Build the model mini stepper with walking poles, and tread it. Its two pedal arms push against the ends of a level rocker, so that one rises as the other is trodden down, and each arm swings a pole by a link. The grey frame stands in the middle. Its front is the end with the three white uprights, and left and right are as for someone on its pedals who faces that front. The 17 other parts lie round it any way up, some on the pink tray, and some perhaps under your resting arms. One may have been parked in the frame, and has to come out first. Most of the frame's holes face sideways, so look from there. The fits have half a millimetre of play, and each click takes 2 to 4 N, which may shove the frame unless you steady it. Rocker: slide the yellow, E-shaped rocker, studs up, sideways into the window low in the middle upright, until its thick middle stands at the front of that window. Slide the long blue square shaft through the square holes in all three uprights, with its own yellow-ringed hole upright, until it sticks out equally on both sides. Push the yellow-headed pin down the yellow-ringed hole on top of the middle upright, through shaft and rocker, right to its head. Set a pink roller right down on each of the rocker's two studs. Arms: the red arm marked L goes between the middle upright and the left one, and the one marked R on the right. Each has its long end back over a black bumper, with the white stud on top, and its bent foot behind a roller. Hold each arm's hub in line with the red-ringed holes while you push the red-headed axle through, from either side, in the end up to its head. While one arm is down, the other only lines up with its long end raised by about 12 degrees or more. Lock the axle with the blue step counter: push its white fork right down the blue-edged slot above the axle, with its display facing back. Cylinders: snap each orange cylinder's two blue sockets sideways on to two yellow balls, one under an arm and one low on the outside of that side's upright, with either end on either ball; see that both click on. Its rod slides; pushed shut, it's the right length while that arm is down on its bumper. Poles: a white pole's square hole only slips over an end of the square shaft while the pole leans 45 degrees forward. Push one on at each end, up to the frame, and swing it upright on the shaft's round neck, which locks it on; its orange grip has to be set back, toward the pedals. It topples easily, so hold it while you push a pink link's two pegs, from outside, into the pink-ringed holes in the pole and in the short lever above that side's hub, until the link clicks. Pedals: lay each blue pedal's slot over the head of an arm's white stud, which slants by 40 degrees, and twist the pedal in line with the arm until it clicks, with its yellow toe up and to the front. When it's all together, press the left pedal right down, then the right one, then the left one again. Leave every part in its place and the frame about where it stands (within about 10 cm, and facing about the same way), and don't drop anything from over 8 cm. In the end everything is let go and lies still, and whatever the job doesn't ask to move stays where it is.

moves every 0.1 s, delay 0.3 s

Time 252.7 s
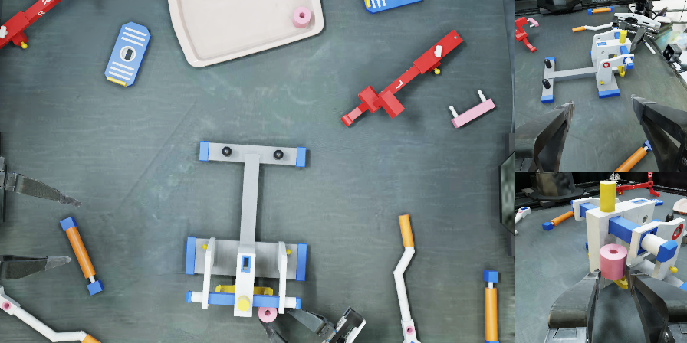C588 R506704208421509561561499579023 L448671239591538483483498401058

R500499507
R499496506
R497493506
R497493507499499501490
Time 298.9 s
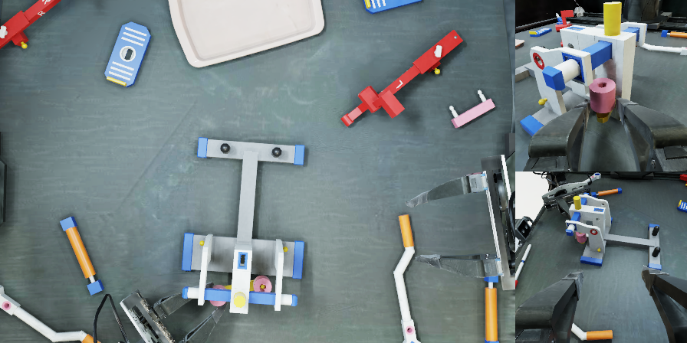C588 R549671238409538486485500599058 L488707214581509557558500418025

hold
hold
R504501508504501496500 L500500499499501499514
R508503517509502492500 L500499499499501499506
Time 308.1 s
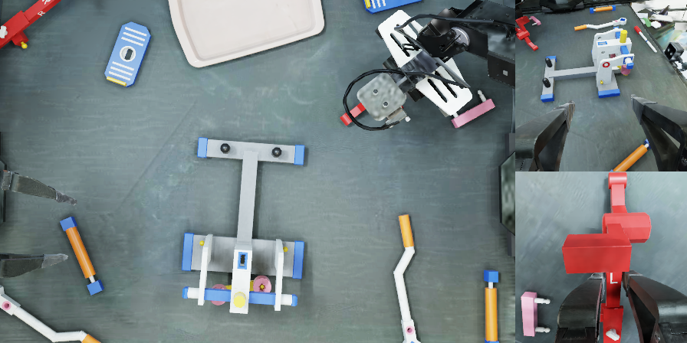C588 R554711290486598488437500578013 L447671239591539485484499401058

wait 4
R500489500
R499478500
R494472502500502500490
R488471505501503501490
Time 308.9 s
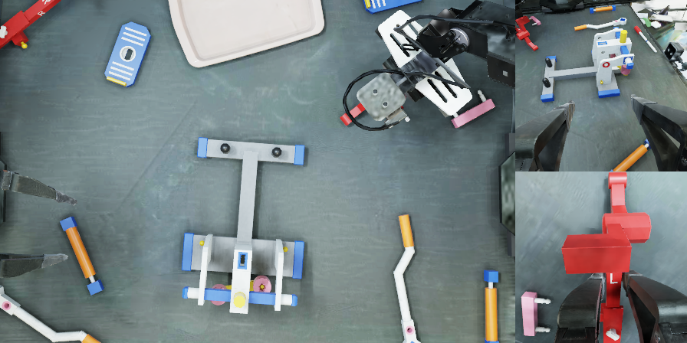C588 R554711290486598488437501578013 L447671239591539485484499401058

R480473506502505502490
R474473506502508502490
R465475505502510502490
R460479504502511501490
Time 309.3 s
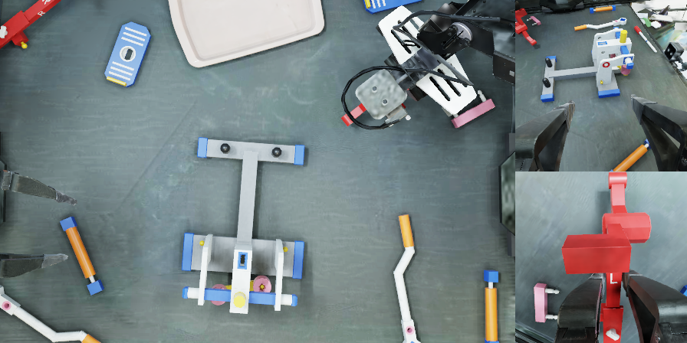C588 R553704289488598487439503579013 L447671239591539485484499401058

R462483502502510501490
R461490500502511502490
R459495499501512503490
R460499499501511503490
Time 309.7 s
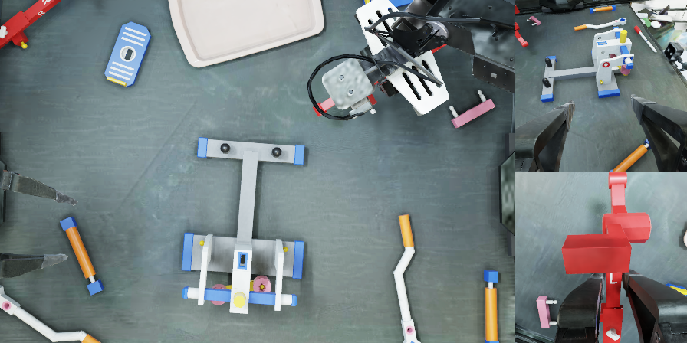C588 R542697289487599490449502586013 L447671239591539485484499401058

R460501497501511503490
R460503496502511503490
R465502496502510503490
R469501496501508503490
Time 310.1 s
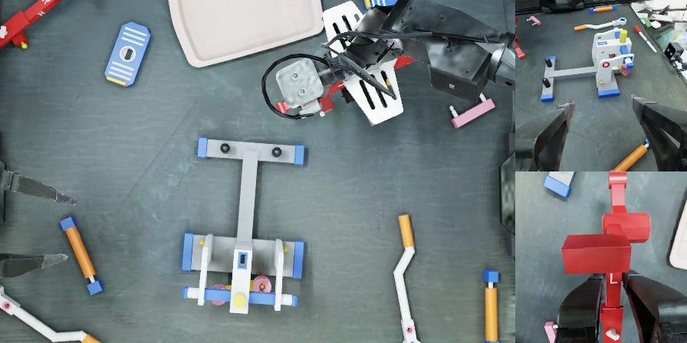C588 R530698287486599492461502592013 L447671239591539485484499401058

R477501499501505503490
R482501501501504504490
R489504504501503504490
R491507504501502504490
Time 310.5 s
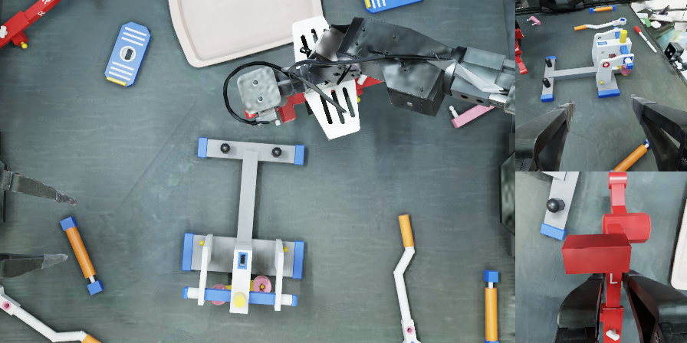C588 R520701284485599493471502596013 L447671239591539485484499401058

R495509504501502503490
R497509503
R498508503
R498505502
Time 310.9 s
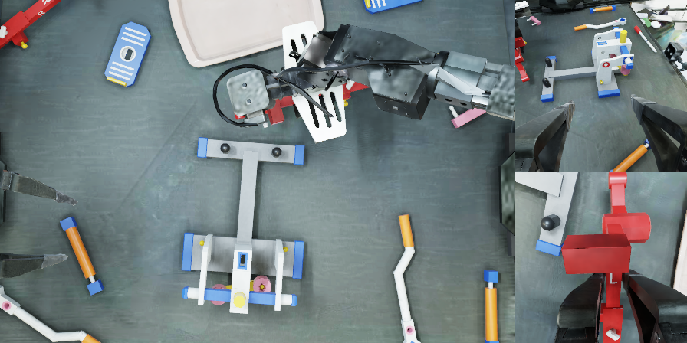C588 R516705283483598494473501596013 L447671239591539485484499401058

R498504502
R498504502
R498504503
R498502503
